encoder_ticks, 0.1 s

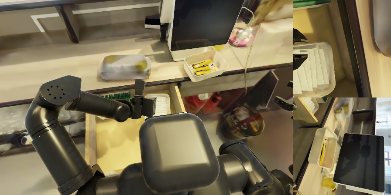R joints 26 -40 -84 -123 -29 60 86, 260 -529 201, 83 48 -29, 50 -86 2, 105. L joints 67 156 41 -127 141 -18 41, 435 2 -62, 56 -29 -78, -34 -93 10, 19. Camera 5 69 745, 49 -9 -87, -17 -98 0
2346,1597,1092,645,1715,2732,3031,105,2808,3822,2510,605,3649,1842,2516,19

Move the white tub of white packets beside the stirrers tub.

2346,1597,1092,645,1715,2732,3031,105,2838,3835,2550,598,3727,1813,2587,19
